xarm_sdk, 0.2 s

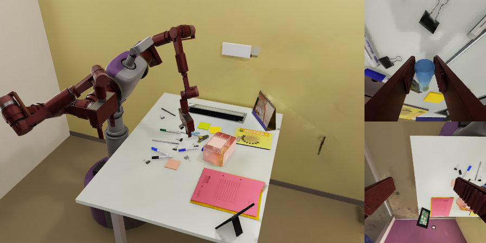R 182 -473 417, 0 1 -100, -1 100 1, 92. L 381 102 45, 11 9 -99, -63 78 0, 27. Camera 918 -1470 1279, -29 77 -56, 94 35 0
right.set_servo_cartesian([181.8, -473.2, 416.5, 179.6, 0.0, -179.5])
right.set_gripper_position(850)
left.set_servo_cartesian([380.6, 102.0, 45.4, -180.0, 8.0, -141.0])
left.set_gripper_position(245)

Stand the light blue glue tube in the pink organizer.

right.set_servo_cartesian([181.9, -473.2, 416.8, 179.6, 0.1, -179.5])
left.set_servo_cartesian([380.1, 103.6, 46.3, -180.1, 7.5, -139.7])
left.set_gripper_position(0)
